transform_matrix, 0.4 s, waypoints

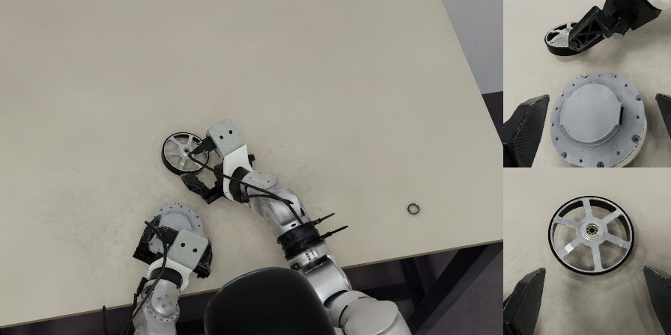R 437 -43 37, 77 40 -50, 34 -92 -21, 82. L 319 31 65, 79 -45 -42, -60 -70 -38, 82. Camera -120 73 1061, 45 -17 -88, -35 -94 0
right matrix: 0.548 0.336 0.766 0.437 0.006 -0.917 0.398 -0.043 0.836 -0.214 -0.505 0.037; gripper: 0.082
left matrix: 0.123 -0.602 0.789 0.319 -0.553 -0.702 -0.449 0.031 0.824 -0.381 -0.419 0.065; gripper: 0.082

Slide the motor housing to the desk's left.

right matrix: 0.539 0.348 0.767 0.438 0.023 -0.917 0.399 -0.041 0.842 -0.198 -0.502 0.038
left matrix: 0.122 -0.602 0.789 0.319 -0.553 -0.702 -0.449 0.031 0.824 -0.382 -0.419 0.065
